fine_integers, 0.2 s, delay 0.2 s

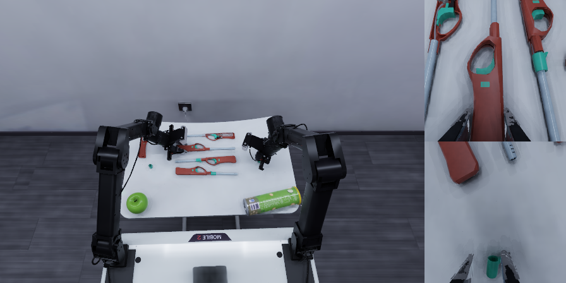R 365 -212 45, 10 34 -94, 92 -38 -4, 26. L 440 98 14, -1 -72 -69, -100 2 0, 30. Camera -96 -13 996, 50 -1 -87, -4 -100 -1
36543,-21249,4500,-24029,-15944,-3988,2639,43965,9802,1419,17285,-17591,7422,2957

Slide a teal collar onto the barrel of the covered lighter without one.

36131,-23276,4793,-25087,-15430,-3749,2676,43897,9938,1226,17317,-17655,7379,1564
